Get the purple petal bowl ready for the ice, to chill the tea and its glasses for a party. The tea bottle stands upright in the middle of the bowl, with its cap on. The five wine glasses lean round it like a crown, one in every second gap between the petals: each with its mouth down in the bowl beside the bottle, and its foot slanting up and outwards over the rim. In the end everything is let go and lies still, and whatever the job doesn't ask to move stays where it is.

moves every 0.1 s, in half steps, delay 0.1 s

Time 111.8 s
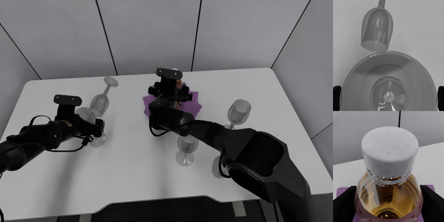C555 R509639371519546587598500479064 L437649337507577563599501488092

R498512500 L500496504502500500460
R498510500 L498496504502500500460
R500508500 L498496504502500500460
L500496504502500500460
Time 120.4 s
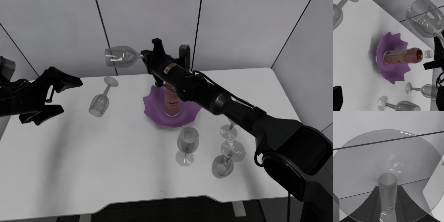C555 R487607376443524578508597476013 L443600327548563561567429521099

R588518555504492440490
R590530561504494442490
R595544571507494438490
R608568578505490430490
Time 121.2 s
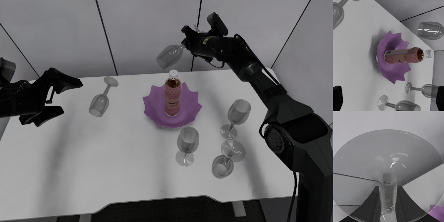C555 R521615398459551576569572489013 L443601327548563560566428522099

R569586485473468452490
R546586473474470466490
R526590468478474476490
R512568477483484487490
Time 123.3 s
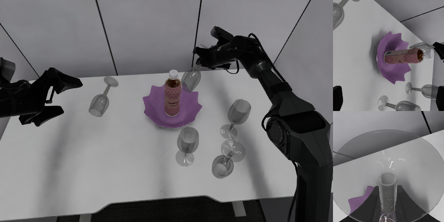C555 R534633394462573557587548496013 L443601327548563561566428522099

R482556497
R482558497
R480548495
R482536495
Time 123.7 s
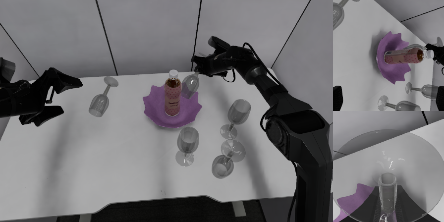C555 R533643393463574556588548495013 L443601327548563561566428522099

R486518499
R492504501
hold
hold
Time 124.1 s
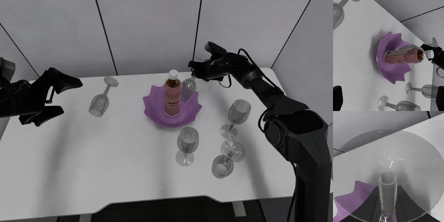C555 R531647392462574556587549495013 L443601327548563561566428522099

R498498500504500500538
R500498500504500500538
R500498500502500500528
R498496500500500500509
R498496498
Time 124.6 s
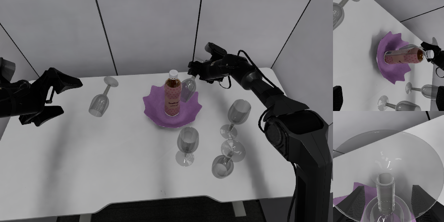C555 R531647393462573557587549496050 L443601327548563561566428522099

R500496498
hold
R505486482
R513476465
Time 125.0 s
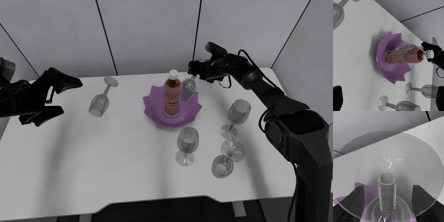C555 R531646392462573558587549496050 L443601327548563561566428522099

R515466437498498498500
R514458419498494494500
R498460392499484484500
R480466370498476476500
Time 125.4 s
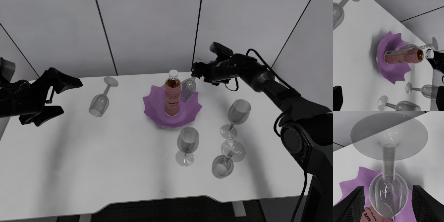C555 R533639381462574556588547496050 L443601327548563561566428522099

R467474351498468468513
R466482341499464464513
R470486335499462466520
R472486337500462468515
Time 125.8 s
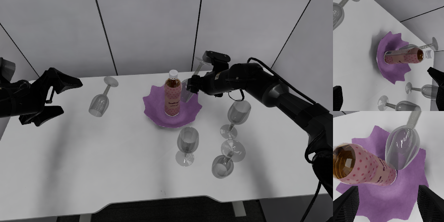C555 R527632357465579550593533514066 L443601327548563561566428522099

R478492340502462470521
R482498344504462470515
R492514361506464470515
R499524376506466470509
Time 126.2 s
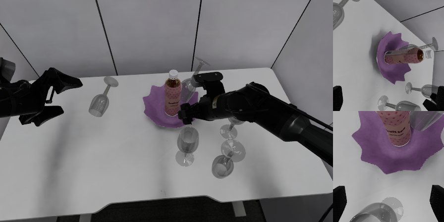C555 R522628330466583545591518536093 L443601327548563561566428522099

R508536398504468470505
R512542415504472470500
R512534449502482478500
R512522477501492486500
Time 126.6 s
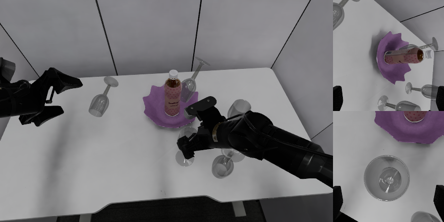C555 R522632313470586542585504553099 L443601327548563561566428522099

R508512495501498492500
R506508498
R506510498
R506510498
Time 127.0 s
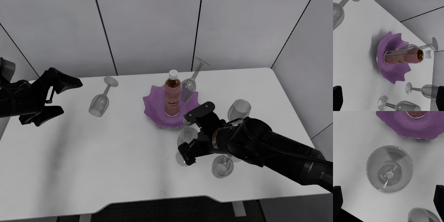C555 R523633311472586542583501555099 L443601327548563561566428522099

R506508498
R504506498
R502504500
hold
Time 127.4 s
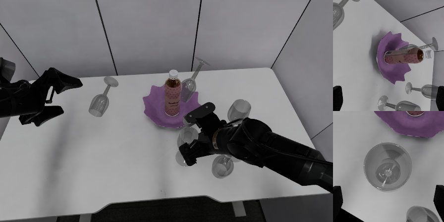C555 R524633311473587542584500555099 L443601327548563561566428522099

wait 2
R491522511
R484540521
R478556530
R473562536
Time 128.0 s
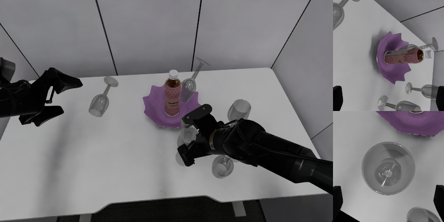C555 R523638312474588541583499555099 L443601327548563561566428522099

R475558536
R480552533
R486530523
R493512516
